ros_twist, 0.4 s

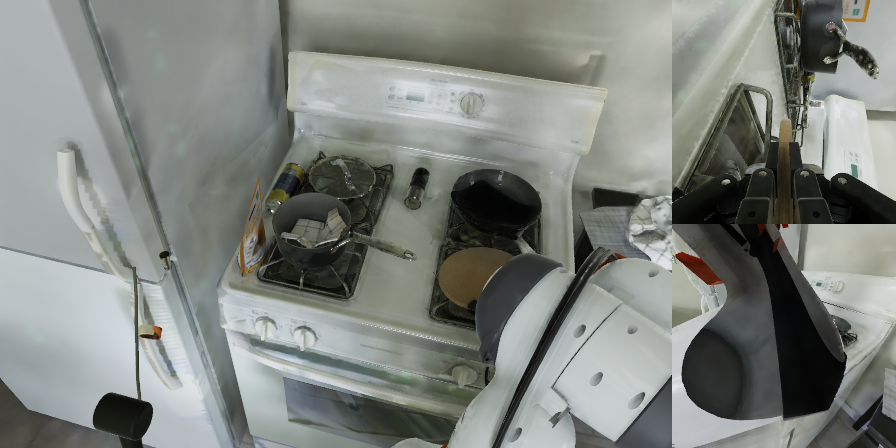R 435 -23 66, 58 79 -20, 12 17 98, 11. Camera -232 122 970, 67 14 -73, 20 -98 0

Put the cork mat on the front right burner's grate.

twist: {linear: {x: -0.001, y: 0.003, z: -0.023}, angular: {x: -0.12, y: 0.31, z: -0.05}}
gripper: {position: 0.030}
